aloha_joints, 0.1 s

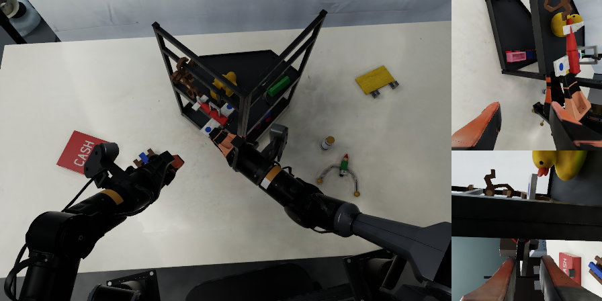R joints 47 97 -43 13 -40 78, 313 61 244, 72 69 -13, -5 -14 -99, 25. L joints -18 55 -53 -24 57 -43, 240 158 279, 53 -50 -69, 35 -61 71, 46. Camera 73 59 874, 31 -2 -95, -8 -100 -1
[-0.308, 0.961, -0.928, -0.415, 0.993, -0.744, 0.46, 0.813, 1.689, -0.758, 0.222, -0.702, 1.356, 0.25]

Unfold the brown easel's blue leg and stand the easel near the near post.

[-0.308, 0.961, -0.928, -0.415, 0.993, -0.744, 0.46, 0.828, 1.636, -0.709, 0.237, -0.714, 1.350, 0.26]
